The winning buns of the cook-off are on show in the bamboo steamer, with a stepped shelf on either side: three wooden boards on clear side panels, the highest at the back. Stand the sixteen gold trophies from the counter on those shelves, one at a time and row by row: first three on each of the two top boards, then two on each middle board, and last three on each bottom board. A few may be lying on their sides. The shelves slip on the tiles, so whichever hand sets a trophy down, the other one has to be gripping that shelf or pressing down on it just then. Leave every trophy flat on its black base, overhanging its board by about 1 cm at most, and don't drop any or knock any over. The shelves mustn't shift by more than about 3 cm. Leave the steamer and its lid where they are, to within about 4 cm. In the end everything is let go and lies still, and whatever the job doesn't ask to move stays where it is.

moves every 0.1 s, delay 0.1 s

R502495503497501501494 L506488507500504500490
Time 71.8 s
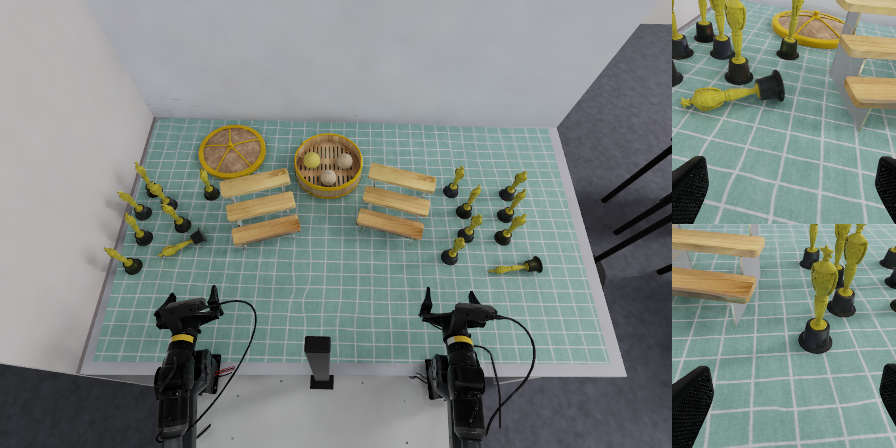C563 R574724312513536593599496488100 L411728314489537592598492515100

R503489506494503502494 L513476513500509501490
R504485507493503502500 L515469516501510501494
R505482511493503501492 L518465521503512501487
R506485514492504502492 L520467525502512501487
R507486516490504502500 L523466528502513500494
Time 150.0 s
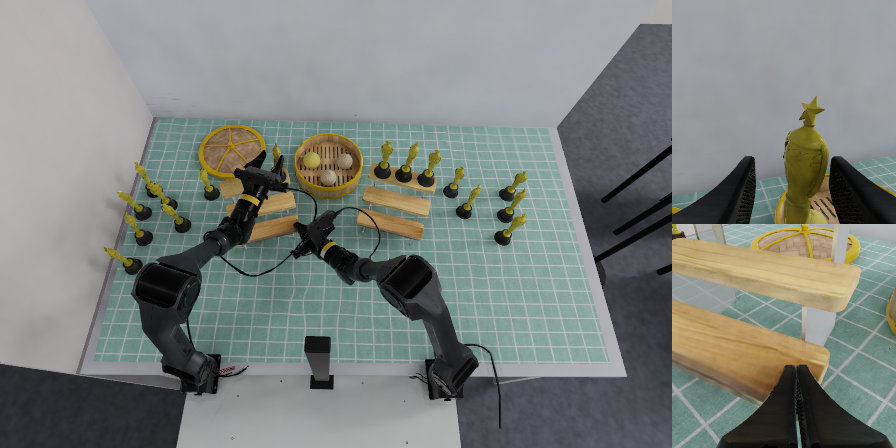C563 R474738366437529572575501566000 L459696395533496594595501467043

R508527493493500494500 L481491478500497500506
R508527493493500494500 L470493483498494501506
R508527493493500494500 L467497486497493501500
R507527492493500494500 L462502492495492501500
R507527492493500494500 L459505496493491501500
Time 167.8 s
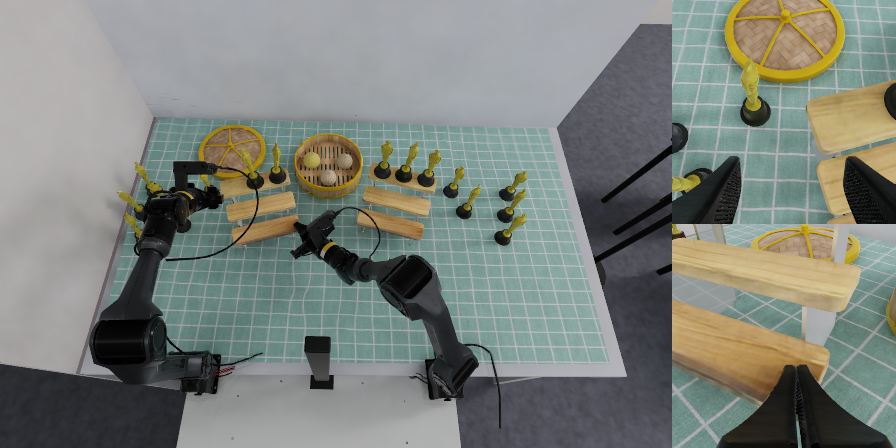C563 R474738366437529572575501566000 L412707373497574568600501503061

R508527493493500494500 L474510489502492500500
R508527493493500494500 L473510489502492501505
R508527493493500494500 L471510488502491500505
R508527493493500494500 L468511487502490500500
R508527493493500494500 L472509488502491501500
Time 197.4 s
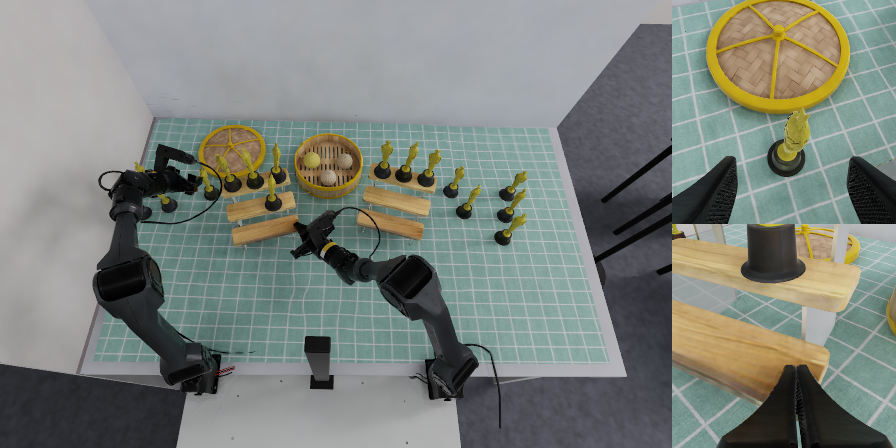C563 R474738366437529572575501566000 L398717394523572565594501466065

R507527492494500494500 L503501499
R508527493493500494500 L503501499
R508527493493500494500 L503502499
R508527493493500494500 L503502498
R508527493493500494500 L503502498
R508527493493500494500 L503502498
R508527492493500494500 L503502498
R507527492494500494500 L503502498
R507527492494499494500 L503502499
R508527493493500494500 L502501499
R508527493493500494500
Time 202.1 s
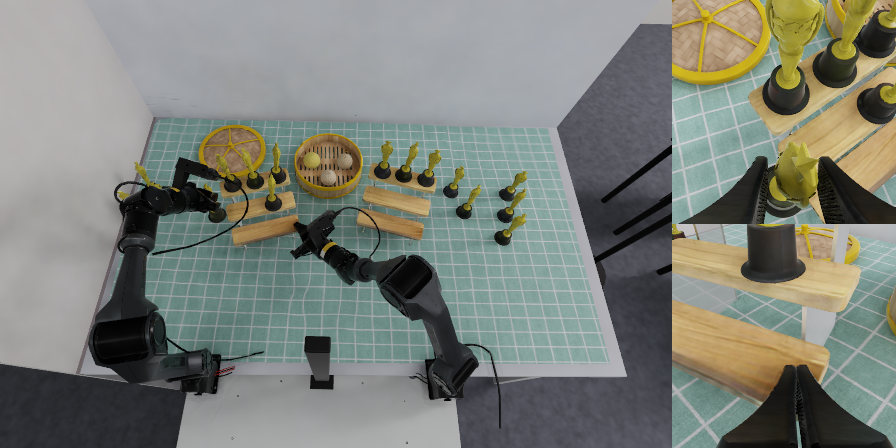C563 R474738366437529572575501566000 L424702368523577559594498465029

R508527492493500494500 L538496492504494501500
R508527493493500494500 L528493496505495501500
R507526493494500494500 L524492506506494500500
R507527493493500494500 L522493513507495500500
R508527492493500494500 L522493517507495500500
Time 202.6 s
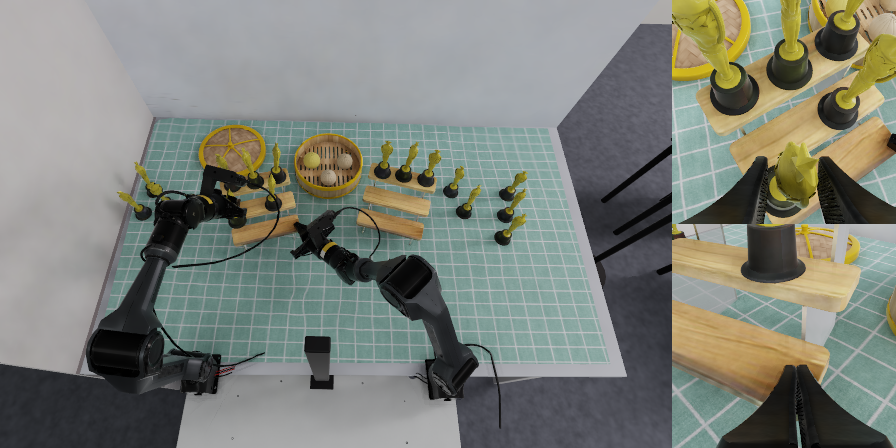C563 R474738366437529572575501566000 L438702367519576563596500472029

R508527493493500494500 L516494515506497500500
R508527493493500494500 L508498516505497500500
R508527493493500494500 L503500516504498500500
R507527492494500494500 L502501516503499500500
R507526492494500494500 L502501515503499501500
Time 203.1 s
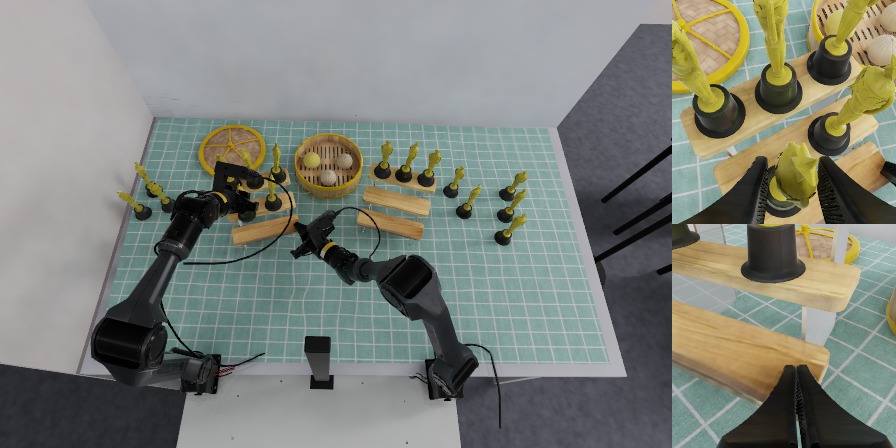C563 R474738366437529572575501566000 L441703371517574565597500475029

R508527493493500494500 L502500513504499501500
R508527493493500494500 L501499513504499500500
R508527493493500494500 L502499513504500500500
R508527493493500494500 L502499512503500500500
R508527492493500494500 L501498510503500501500
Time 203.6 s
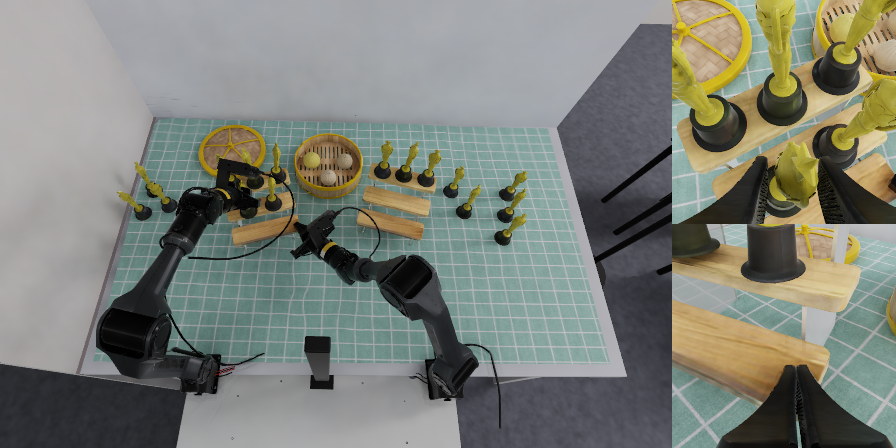C563 R474738366437529572575501566000 L441705375516574565597500476029

R507527492493500494500 L501496507503500501500
R507527492494500494500 L501495506503500500500
R508527493493500494500 L501495505503500500500
R508527493493500494500 L501495505503500500500
R508527493493500494500 L501495505503500501500
R508527493493500494500 L500495505503500501500
R508527493493500494500 L500496504503500500500
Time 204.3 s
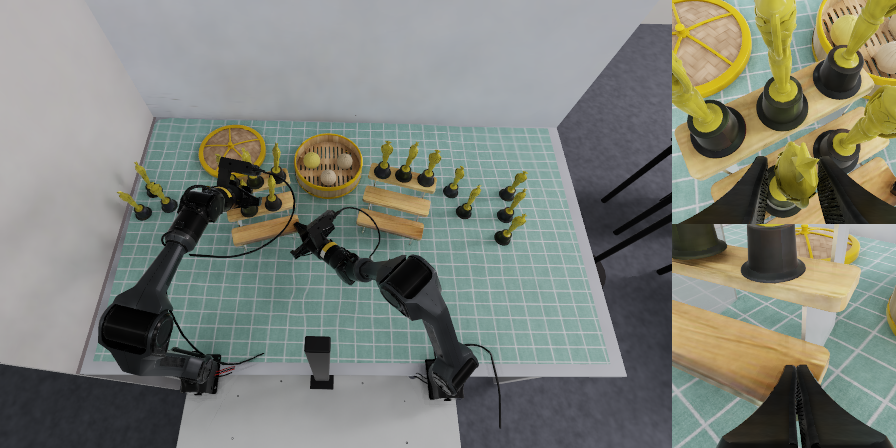C563 R474738366437529572575501566000 L441705376516574565597500476029

R507527492493500494500 L501496504
R507527492494499494500 L501496504503500501500
R507527492494499494500 L500496504503500501500
R508527493493500494500 L500496504
R507527492493500493500 L501496504
R507527492493499493500 L501496504
R507527492494499494500 L501496504
R507526493494500494500 L501496504
R507526492494500494500 L501496504
R507528492493500494500 L501497503
R508528493493500494500 L501498502
R508527493493500494500
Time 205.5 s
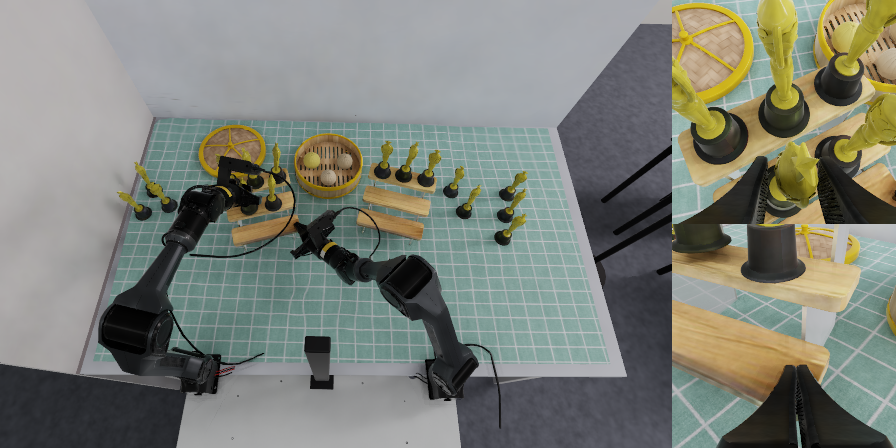C563 R474738366437529572575501566000 L441705377516573567597501476029

R508527493493500494500
R507527492493500494500
R508527492493500494500 L501503500
R508527493493500494500 L501506499
R508527493493500494500 L500507499
R508527493493500494500 L500510498
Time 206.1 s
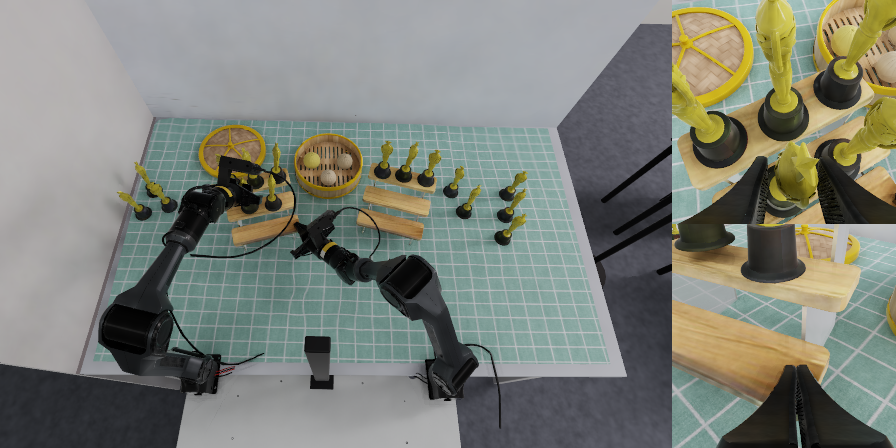C563 R474738366437529572575501566000 L441705377516572568597501476029

R507527492494500494500 L500511497
R507527492494499494500 L499509497
R508527492493500493500 L499508497
R508527493493500494500 L500507497
R508528492493500494500 L499507497
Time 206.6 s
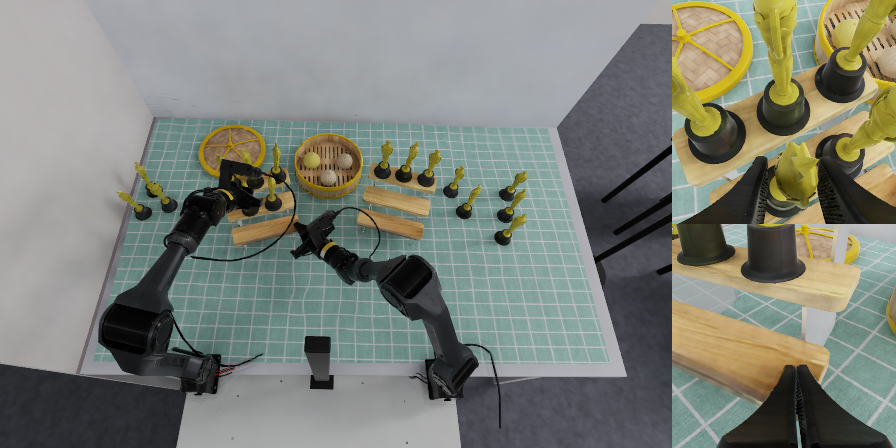C563 R474738366437529572575501566000 L441707377516572568597501476029

R508526493494500494500 L499508497
R507527493493500494500 L500500500500500500500
R508527493493500494500
R508527493493500494500
R507527492493500494500
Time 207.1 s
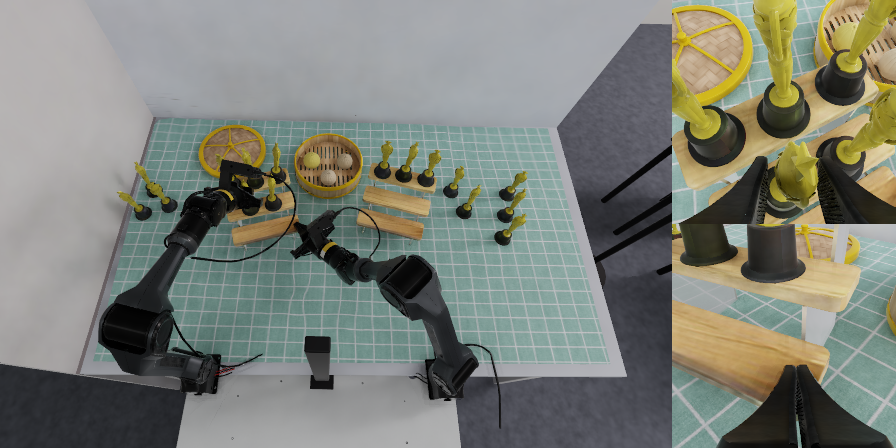C563 R474738366437529572575501566000 L441707377516571569597501476029

R507527492493500494500 L500501499500500500517
R508527493493500494500 L500501499500500500517
R508527493493500494500 L500501499500500500511
R508527493494500494500
R507527492494500494500
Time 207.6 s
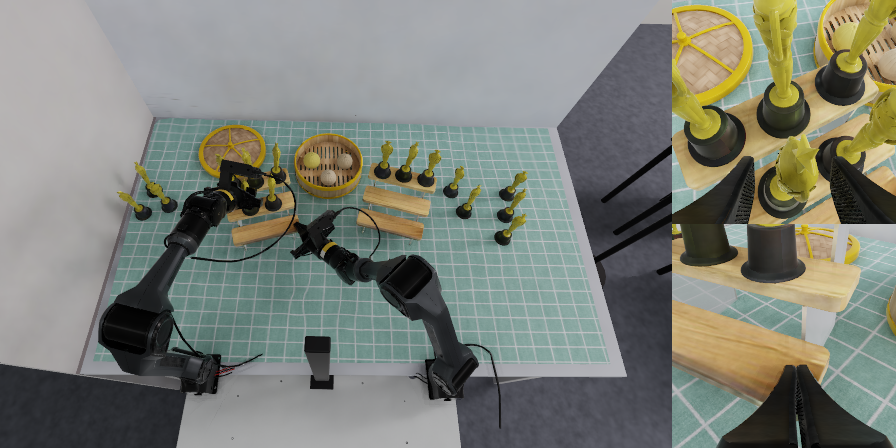C563 R474738366437529572575501566000 L441707377516571569597501476045

R508527493493500494500
R508527493493500494500
R508528493493500494500 L498494490
R508527492493500494500 L495487480
R508527492493500494500 L496484470
R508527492493500493500 L497484464500501500500
R509512492493500494500 L508500470502504499500
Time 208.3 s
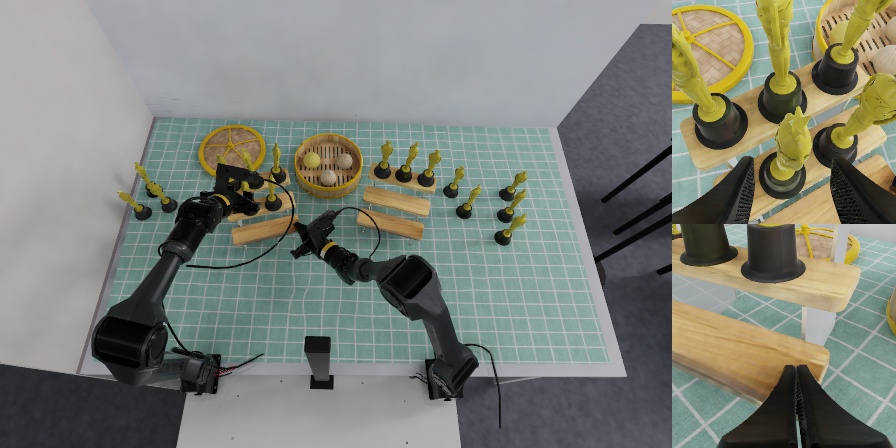C563 R474738366437529572575501566000 L440703370516570569597501476045

R510498491493500494500 L519515478504507499500
R510492490494500494500 L521519487504507499500
R515482492495501495500 L524516496506508498500
R520470496498502498500 L527511501507508498500
R523462499499503500500 L529510503508508498500
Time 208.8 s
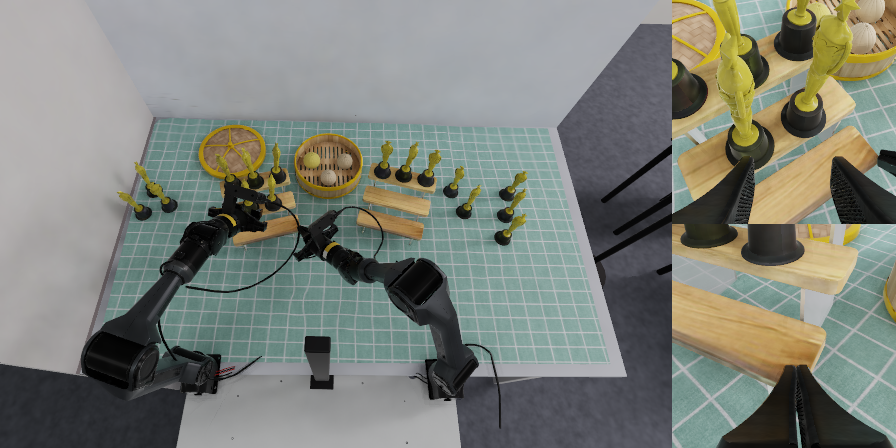C563 R478735362440539569576501565000 L448710364524566571594501467045

R532470503499506500500 L532512505507508497494
R540481505499507499500 L533513507505508498494
R545489506498508499500 L534512508505508498500
R532493505499506500500 L523508505503505499500
R532493503499506500500 L522506505504505498494
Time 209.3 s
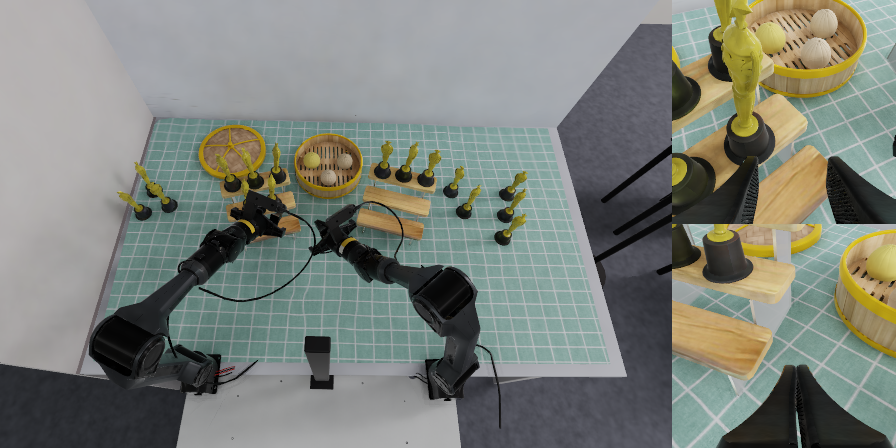C563 R492729364447542574581501558000 L462714365534559573590501456040

R535493502499507499500 L525507506504505498494
R543493502499508499500 L531509507504507498495
R532493502500506499500 L523507505503505498500
R532494501500506499514 L524505505503505498491
R536494500499507499506 L527504506504505497494
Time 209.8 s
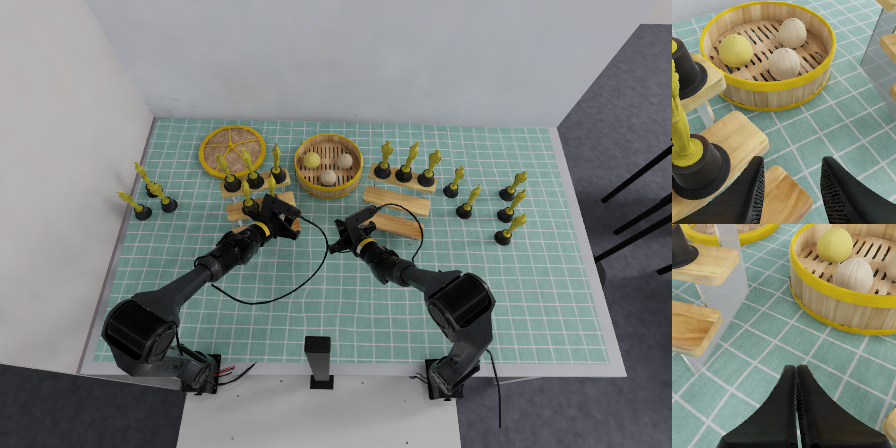C563 R506728363455545577587501550006 L473718367542555572586501449028

R544494500499509499500 L533505506505506497500
R532494501499507500500 L524502505504504498500
R533494501499507500506 L524501504504505498494
R537493501499509500506 L527502504505505497494
R544493500498510499500 L533504503505506496494
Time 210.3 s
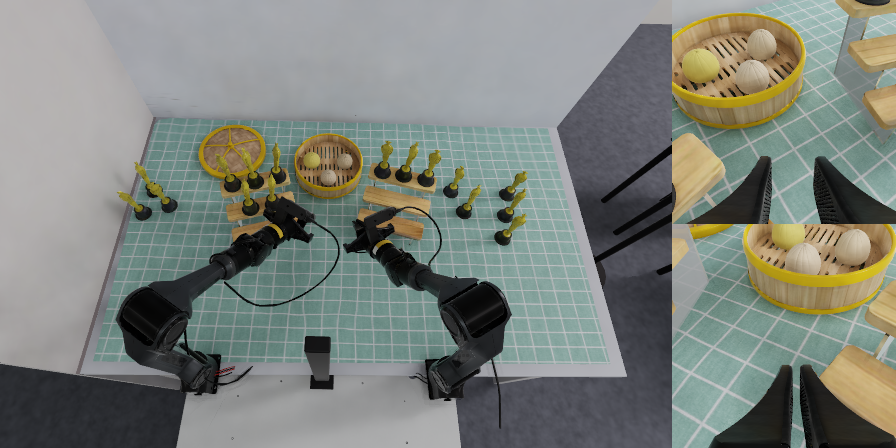C563 R520728363464547580591501541006 L482720367548551571582501443022

R531494500499507499500 L524503503504504497500
R532494500498508499510 L524503502504504497491
R537493500498509499510 L527503501504505497492
R545492500497512499505 L533505499505506496495
R532493500498508500500 L524503500503504497500
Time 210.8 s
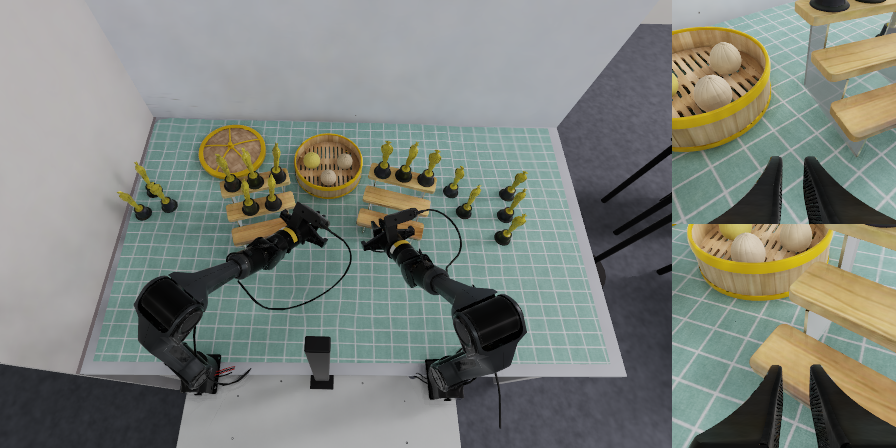C563 R534726362475551582596500529016 L494723366556545569577501437012

R532493500498509500513 L524503500503504497500
R537491500498510500513 L526504500504504497500
R544490499497512499506 L531506498504505496500
R532492499498509500500 L522504499503504497500
R532492497498509500514 L520504503503503498495
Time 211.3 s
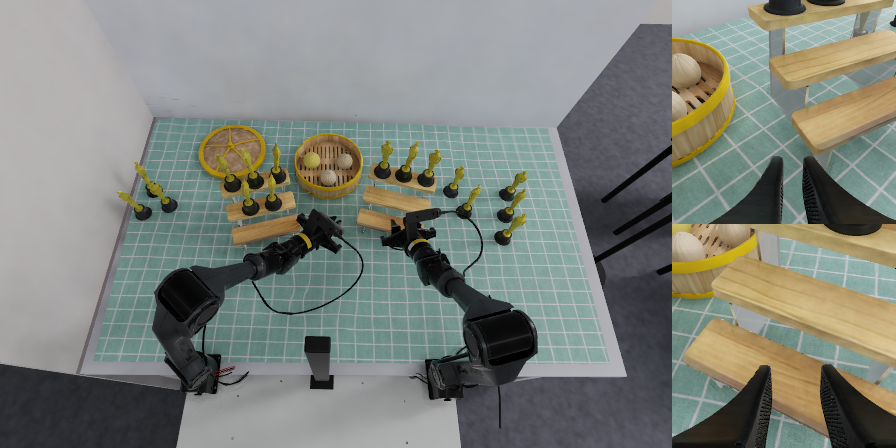C563 R548725362487555583599500516028 L504727364562541567573501431011

R536490497498511500514 L522504506503502498495
R544489496497513499507 L526507507503503498500
R531492496498509499500 L518504506502502498500
R532490497498509500512 L515505509502501499496
R536488498498511500512 L515505512
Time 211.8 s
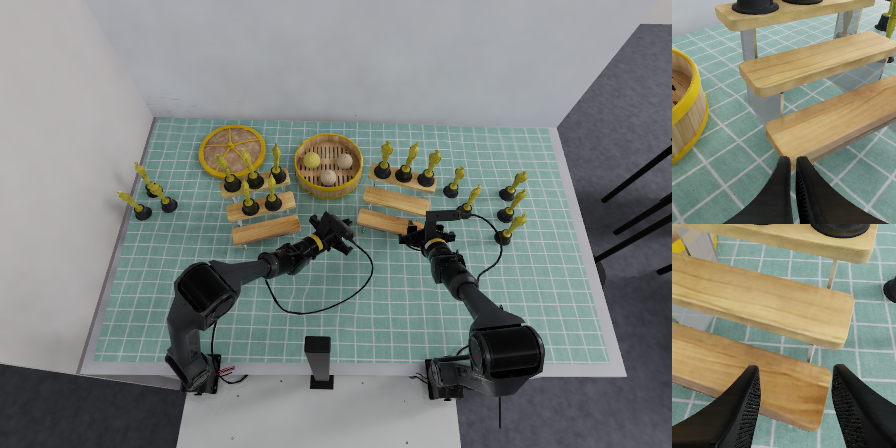C563 R561723360498559581600500502049 L512730366565538565570501429000

R544486498498513501505 L517507514
R531487499499509500500 L512505510
R531487499499510500508 L510506511
R536486499499511500508 L511507513501500499504
R544485499498513500500 L513508515
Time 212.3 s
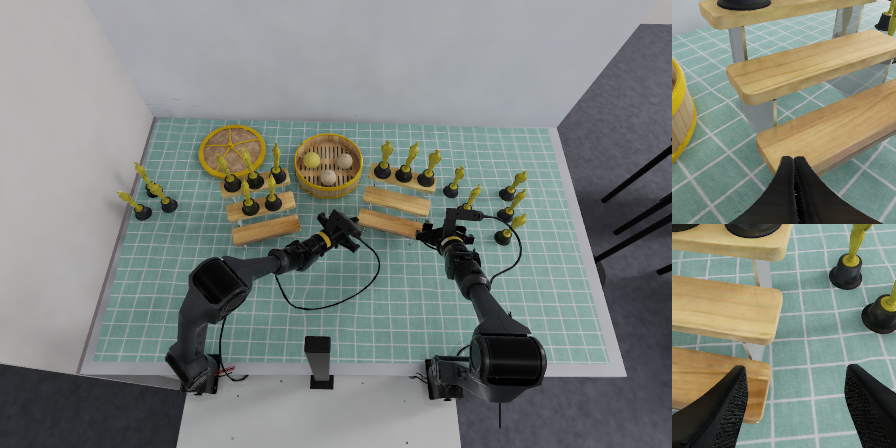C563 R577721358512563576599500485061 L518734370566538565570501428000

R532488500499509500500 L509505511
R532488501499509500500 L504501507
R536488501499511500500 L501498504
R544488501498514501500 L501497503
R532492501498510501500 L501498503
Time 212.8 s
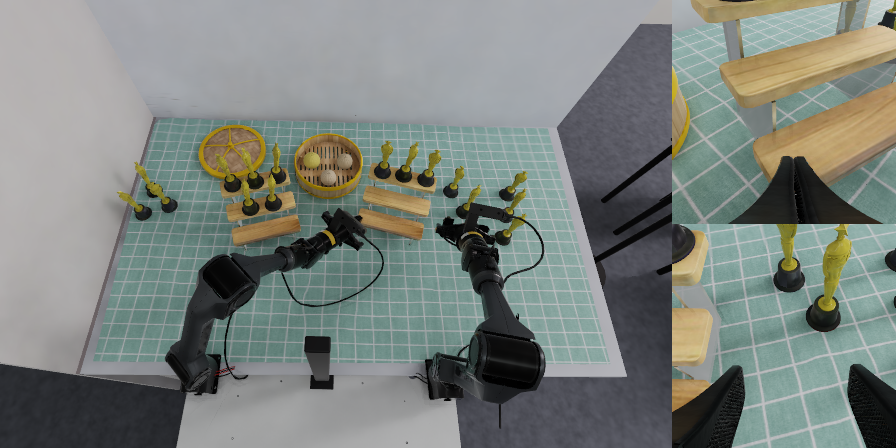C563 R590717358521565573596501471061 L520736371566538565570501428000

R533494501497509500500 L501498503
R537494501497510500500 L501497503
R545492502497512501500 L501497504
R532493501498509500500 L501497503
R532494499498509500500 L500498503
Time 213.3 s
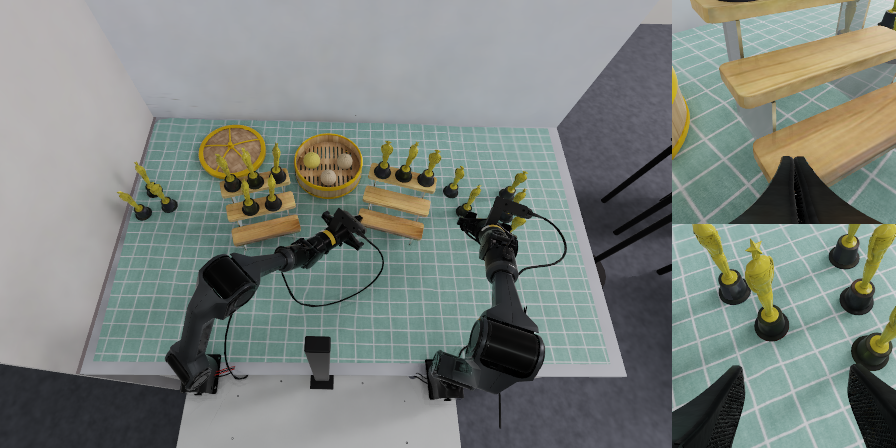C563 R604716359530569566591500458061 L520736371566537565570501428000

R535494497498510501500 L500498503
R540493497498511501500 L500498503
R534494497498509501500 L500498503
R527495497498507501500 L500498503
R523495496499506500500 L500498503
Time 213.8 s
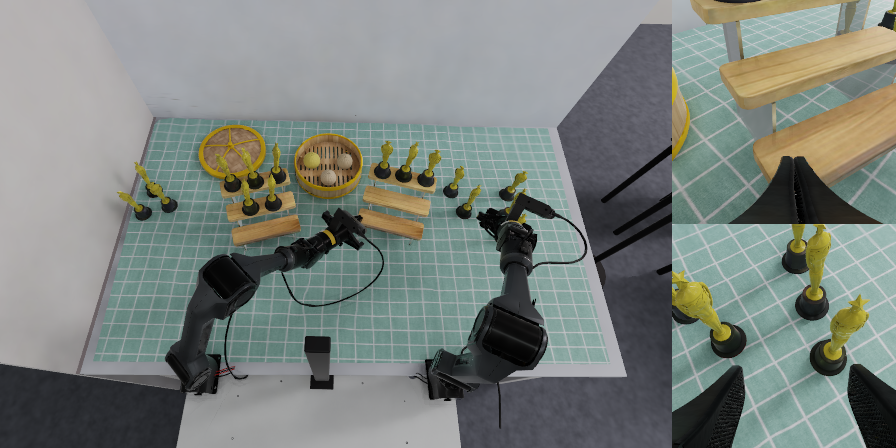C563 R617715357537572559585500447061 L520736371566537565570501428000

R520495496499505500500 L500498503
R517495496500505500500 L500499502
R515495497500504500500 L500499502
R513495497500504500500
R513495498500504500500
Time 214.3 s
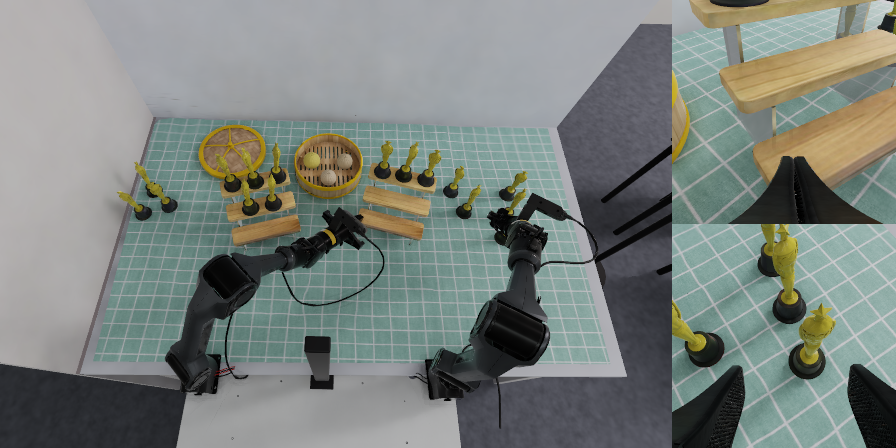C563 R622715356539573557582500443061 L520735372566537565570501428000

R513495498500504500500
R513496497500503500500
R510496497
R507496498
R504496499
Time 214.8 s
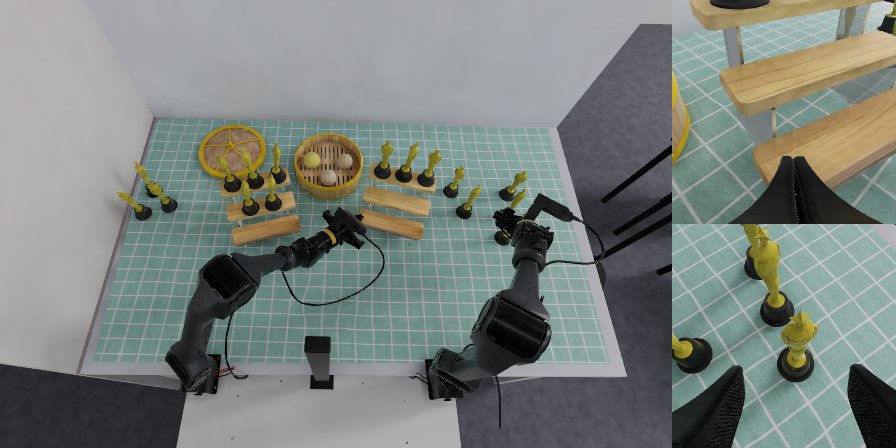C563 R625715356540573555581500441061 L520735372566537565570501428000

R504495499
R504495499
R504495500
R503495500
R503496500
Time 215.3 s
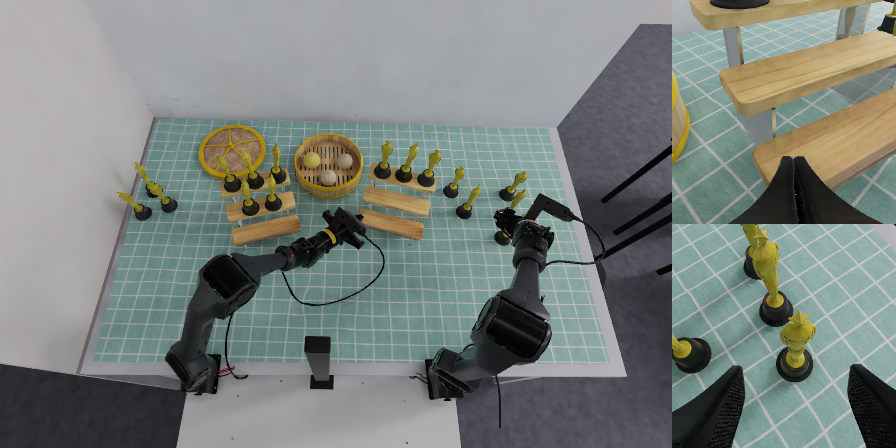C563 R625714355540573555581500441061 L520735372566537565570501428000

R503496499
R503496499
R503496499
R503496499
R503496499
R503496500
R502496500
R501497500
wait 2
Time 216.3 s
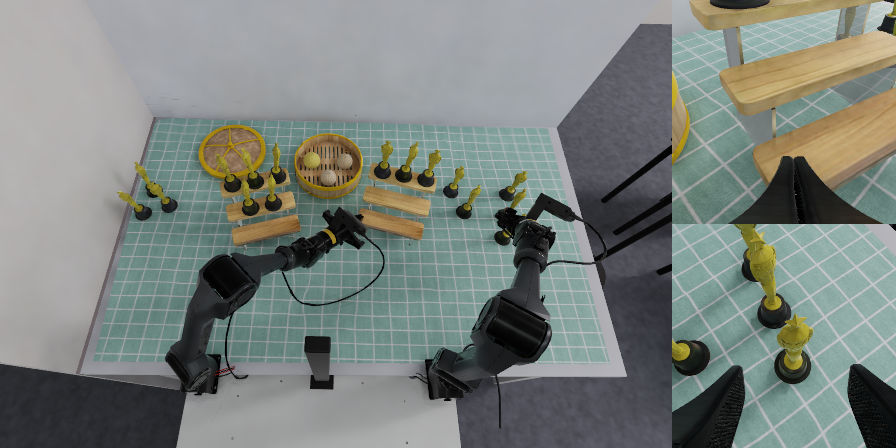C563 R626714355540573555581500441061 L520735372566537565570501428000

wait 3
R504509505 L500506500
R507519511 L499512501
R511527516 L499515501
R512530518 L500515501
R512528518 L499513500
R512526519 L498512499
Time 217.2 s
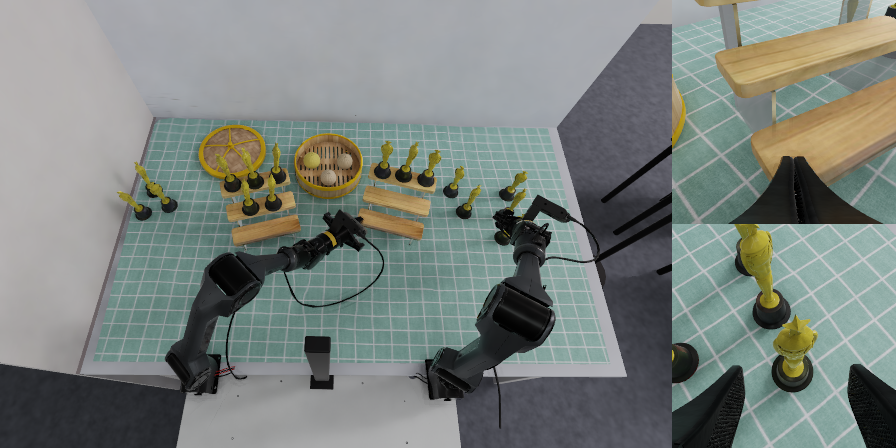C563 R629724359540574554580500441061 L521739372567536565570501428000

R512522518 L496516497
R512518517 L495519496
R509511513502500499494 L494522495498500502500
R505505509501500499494 L494526494497500503500
R503501505501500499488 L493529493496500503500
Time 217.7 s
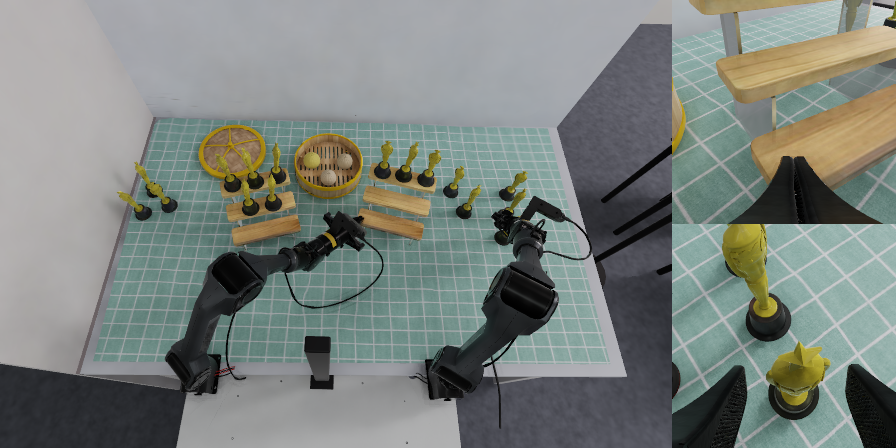C563 R633732364540574554580500440056 L521739373568531567570501428000

R502499504501500499488 L492532493496500504500
R501500503501500498488 L492532493495499505500
R501501503501499498488 L492531493494500506500
R501501503501499499488 L492532493493500506500
R500502503500498499488 L492532493493500506500
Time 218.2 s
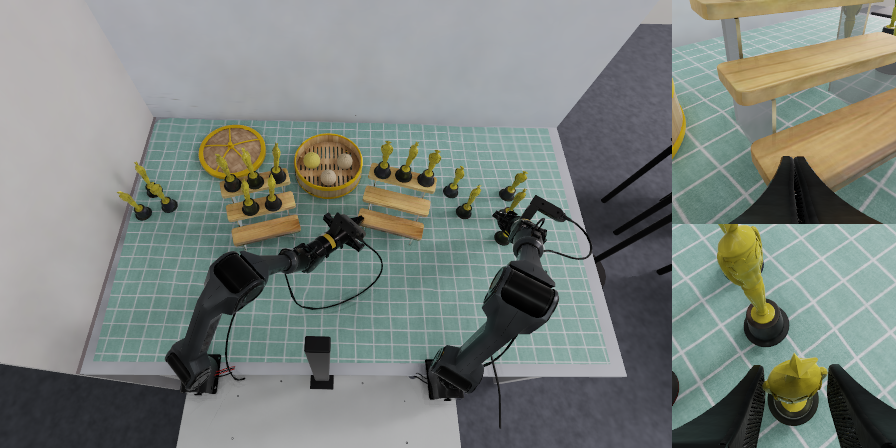C563 R633731365541574554580500440032 L521739373568528567570501428000

R500502503500499499488 L492532493493500506500
R501501503501500499488 L492532493493499506500
R498486503501500499488 L492532493493499506500
R495472503501499499494 L492532492493500506500
R494470502500498499494 L492532493493500506500
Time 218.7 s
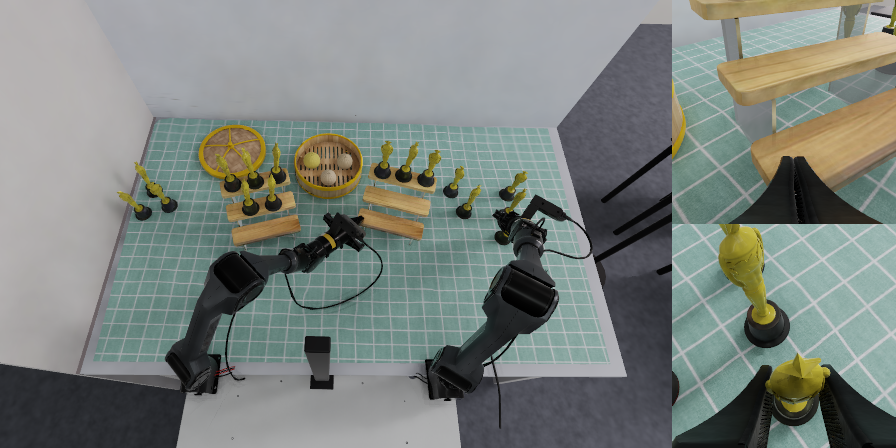C563 R633728365541574554579501439027 L521739373569528567570501428000

R483468504500495499494 L492532493493500506500
R472471505500493499504 L492532493493499506500
R464471506500491499500 L492532492493499506500
R459474506501490499500 L492532493493500506500
R458477505501490499500 L492532493493500506500
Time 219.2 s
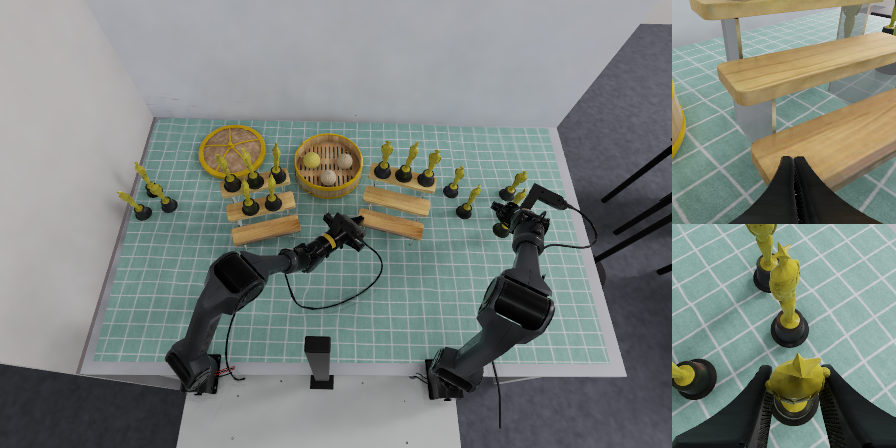C563 R624718366537574556584500445027 L521739373569528567570501428000

R456481505501489499500 L492532493493500506500
R468489502500492500500 L492532493493499506500
R467491501499492500500 L492532493493499506500
R463490500499491500500 L492532493493500506500
R457488500499490500500 L492532493493500506500
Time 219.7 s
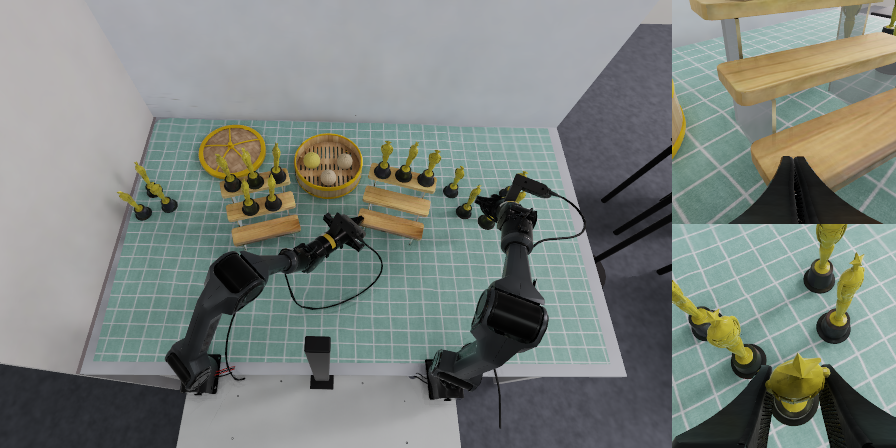C563 R609711369529573561590500457027 L521739373569528567570501428000

R468491500500492500500 L492532492493500506500
R468491500500492500500 L492532493493499506500
R464490500500491500500 L492532493493499506500
R457488500500489500500 L492532492493500507500
R468491500500491500500 L492532493493500506500
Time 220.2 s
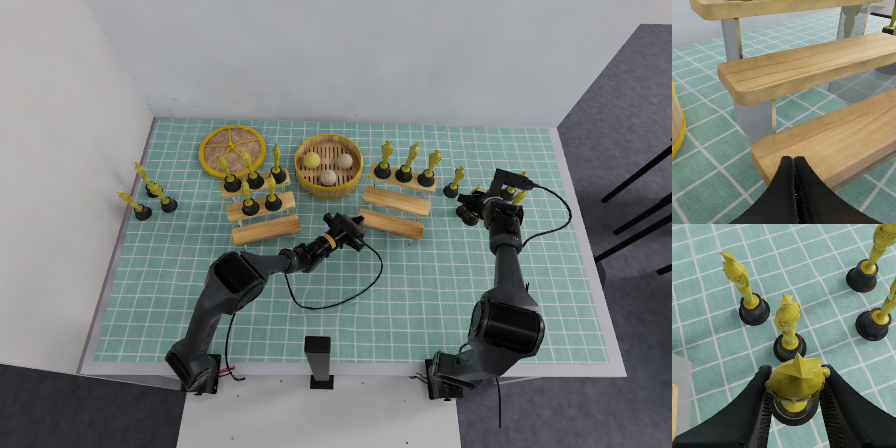C563 R596707370522574564594500467027 L521739373569528567570501428000

R468490501500491499500 L492532493493500506500
R464488502501490499500 L492532492493500506500
R457485504501489499500 L492532493493499506500
R468488503501492500500 L492532493493499506500
R469489503501492500500 L492532492493500507500
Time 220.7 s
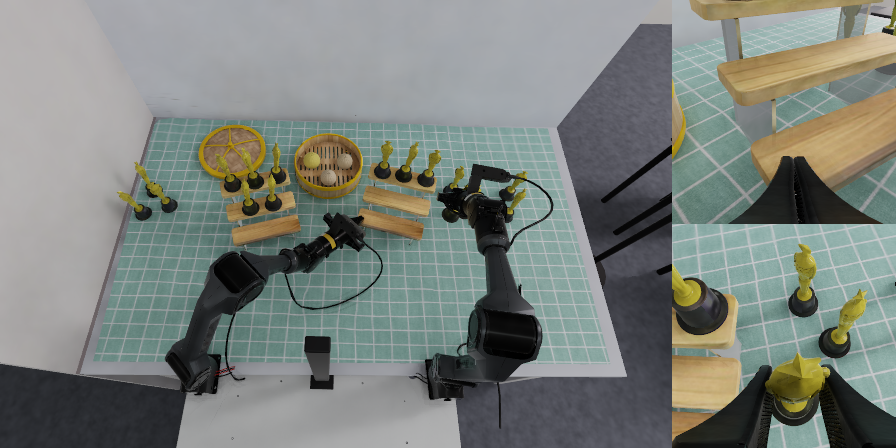C563 R581704371513574566598501481027 L521739373569528567570501428000

R465489503501490499500 L492532493493500506500
R458488504501488499500 L492532493493500506500
R468490503501491500500 L492532492493500507500
R468491503501491500500 L492532493493499506500
R463493504501490500500 L492532493493499506500
